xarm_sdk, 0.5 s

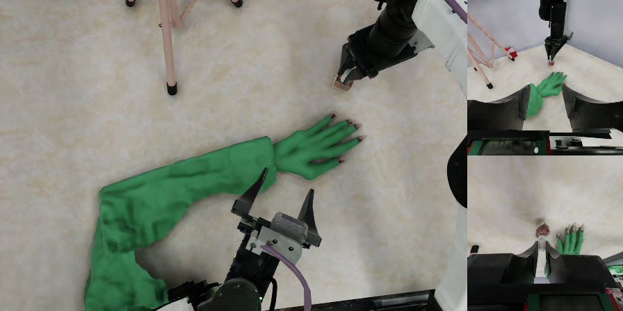R 444 -245 66, 0 0 -100, -96 -29 0, 15. L 241 -87 148, 85 -52 5, -52 -85 -2, 71. Camera 147 9 767, 24 -4 -97, -12 -99 1
right.set_servo_cartesian([443.9, -244.8, 66.0, -179.9, -0.3, -73.1])
right.set_gripper_position(140)
left.set_servo_cartesian([240.7, -86.8, 147.8, -22.1, -86.8, 170.7])
left.set_gripper_position(676)

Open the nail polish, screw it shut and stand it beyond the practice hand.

right.set_servo_cartesian([447.0, -243.8, 52.4, -180.2, 0.0, -72.8])
right.set_gripper_position(0)
left.set_servo_cartesian([240.6, -86.5, 148.6, -21.6, -86.8, 170.2])
left.set_gripper_position(684)
